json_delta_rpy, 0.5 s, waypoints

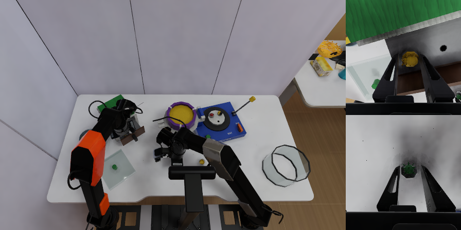R 236 23 21, -2 11 -99, 100 7 -1, 32. L 336 256 112, 25 10 -96, 37 -93 0, 32. Camera -81 49 943, 53 -2 -85, -1 -100 2

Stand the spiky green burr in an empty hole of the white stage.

{"right": {"position": {"x": -0.7, "y": -0.6, "z": -2.7}, "rotation": {"roll": -0.2, "pitch": -0.4, "yaw": 0.1}, "grip": 0.00}, "left": {"position": {"x": -0.4, "y": -1.0, "z": 24.8}, "rotation": {"roll": -0.3, "pitch": 0.4, "yaw": -0.1}}}
